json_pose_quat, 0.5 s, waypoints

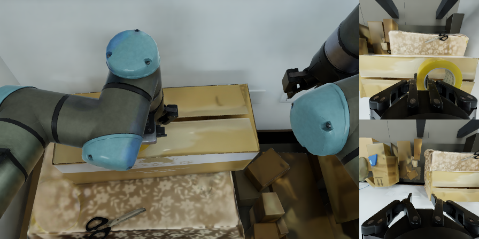R 503 -315 379, 26 0 -97, 0 100 0, 60. L 504 29 288, 21 0 -98, 0 100 0, 24. Camera 128 -10 905, 53 -5 -85, -9 -100 0
{"right": {"position": [0.503, -0.315, 0.379], "rotation": [0.130, 0.002, 0.991, 0.002], "gripper": 0.060}, "left": {"position": [0.504, 0.029, 0.288], "rotation": [0.104, -0.001, 0.995, 0.001], "gripper": 0.024}}

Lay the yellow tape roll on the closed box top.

{"right": {"rotation": [0.130, 0.002, 0.992, 0.002]}, "left": {"position": [0.547, -0.031, 0.257], "rotation": [0.118, -0.001, 0.993, 0.001], "gripper": 0.000}}
